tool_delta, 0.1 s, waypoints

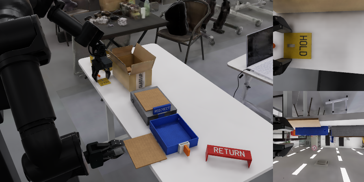R -64 708 669, 93 -1 37, -1 -100 0, 31. L -203 754 1242, 0 100 0, -87 0 -50, 62. Camera 761, 0 56 83, 100 0 0

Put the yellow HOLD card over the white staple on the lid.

R500500500501499500499 L500500500500500499482
